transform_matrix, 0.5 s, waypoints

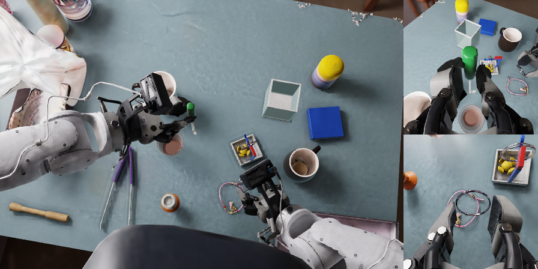R 309 -95 88, 46 57 -68, 65 -74 -17, 43. L 415 62 248, 47 -81 -36, -86 -51 3, 14. Camera 189 -6 1039, 23 4 -97, 17 -99 0
right matrix: 0.600 0.653 0.463 0.309 0.362 -0.737 0.570 -0.095 0.713 -0.174 -0.679 0.088; gripper: 0.043
left matrix: 0.211 -0.857 0.471 0.415 -0.291 -0.515 -0.806 0.062 0.933 0.033 -0.358 0.248; gripper: 0.014

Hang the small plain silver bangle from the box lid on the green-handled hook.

right matrix: 0.440 0.681 0.584 0.356 0.133 -0.693 0.708 -0.019 0.888 -0.234 -0.396 0.096; gripper: 0.038
left matrix: 0.211 -0.856 0.471 0.415 -0.292 -0.515 -0.806 0.062 0.933 0.033 -0.359 0.248; gripper: 0.000
